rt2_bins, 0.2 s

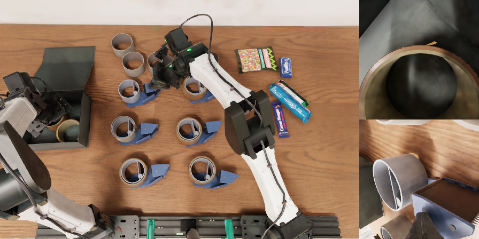R 453 126 64, -6 71 -70, 3 -70 -72, 0. L 348 460 38, 22 24 -94, 71 -71 -1, 95. Camera 77 38 777, 33 -1 -94, -1 -100 1

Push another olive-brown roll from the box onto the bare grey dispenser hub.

0 128 128 128 129 127 128 255 128 128 128 128 128 128 1
